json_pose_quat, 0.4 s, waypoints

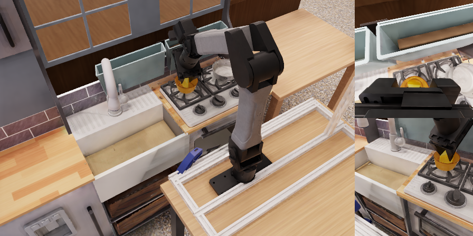R 379 -41 54, 54 -15 -83, -26 -96 0, 27. Camera -318 420 812, 56 -34 -75, -52 -85 0
{"arm": {"position": [0.379, -0.041, 0.054], "rotation": [0.038, 0.948, -0.128, 0.289], "gripper": 0.027}}

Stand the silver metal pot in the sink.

{"arm": {"position": [0.372, -0.045, 0.112], "rotation": [0.037, 0.946, -0.137, 0.290], "gripper": 0.038}}
